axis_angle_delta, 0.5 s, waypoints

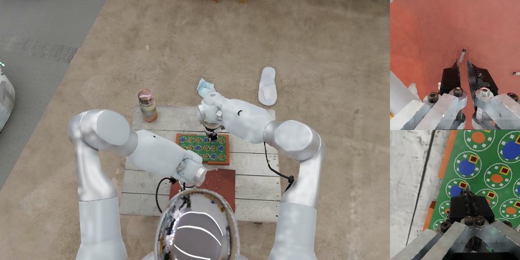R 581 -27 358, 8 4 -100, -93 -36 -9, 3. L 346 38 338, -1 -2 -100, 84 -55 0, 10. Camera -29 -4 1602, 46 3 -89, 5 -100 -1

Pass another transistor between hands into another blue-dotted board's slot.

right position: 0.1 0.0 -0.8; rotation: 0.21 -0.91 0.36 0.1; gripper: 0.0
left position: -0.1 -0.1 -0.9; rotation: 0.08 -0.05 -1.00 14.5; gripper: 0.9
